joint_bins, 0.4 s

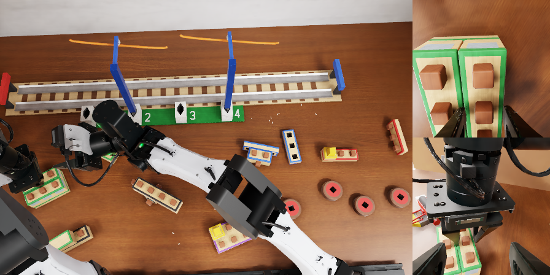R joints 54 143 112 12 -42 -20, 299 353 156, -13 96 -23, 98 16 12, 51. L joints 35 107 75 -59 0 -82, 273 440 64, -1 -1 -100, 90 44 -1, 31. Camera 29 22 899, 37 -1 -93, -4 -100 0

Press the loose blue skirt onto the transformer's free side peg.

125 116 132 123 130 130 137 127 121 130 126 127 131 86
